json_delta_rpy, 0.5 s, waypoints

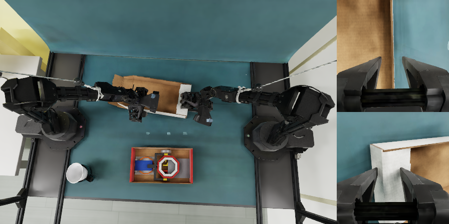R 116 -96 50, -11 50 -86, 12 86 49, 32. L 100 87 38, -4 -37 -93, -99 12 0, 32. Camera -151 -23 1026, 24 1 -97, 5 -100 0

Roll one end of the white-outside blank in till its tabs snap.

{"right": {"position": {"x": -0.8, "y": -2.7, "z": -2.7}, "rotation": {"roll": -1.1, "pitch": 0.4, "yaw": 0.1}, "grip": 0.46}, "left": {"position": {"x": -0.3, "y": 0.5, "z": -1.0}, "rotation": {"roll": 0.1, "pitch": 0.0, "yaw": -0.2}}}
